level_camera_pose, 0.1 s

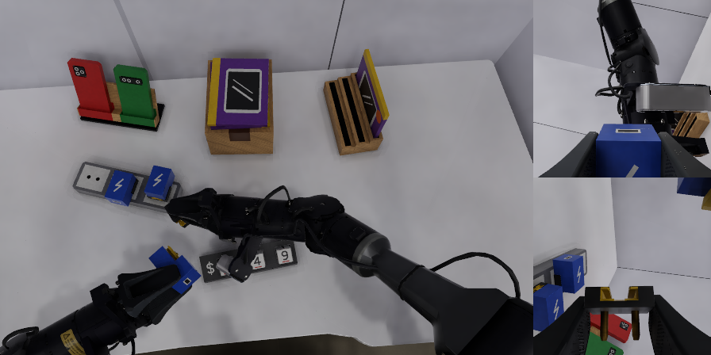R -128 619 191, -95 27 18, -27 -96 4, 38. L -121 568 79, 88 -10 47, 18 98 -13, 36. Camera 799, 0 93 37, 100 0 0
R468655298405527518473404504038 L470642270588490547518598487036

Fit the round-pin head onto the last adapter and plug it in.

R467647291401513504487402512027 L474643270588492548515598489024
